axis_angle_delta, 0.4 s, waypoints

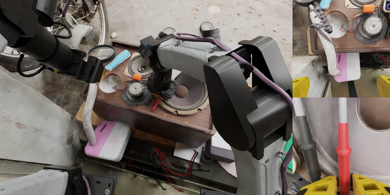R 334 12 14, -1 -1 -100, -44 -90 1, 18. L 282 225 216, 30 -6 -95, -21 -98 0, 79. Camera 45 2 565, 45 11 -89, 12 -99 -6

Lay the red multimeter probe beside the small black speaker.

right position: -0.4 -1.2 5.8; rotation: -0.25 -0.49 0.83 1.5; gripper: 1.7
left position: 0.0 0.0 0.0; rotation: -0.73 0.11 -0.68 0.1; gripper: 8.0
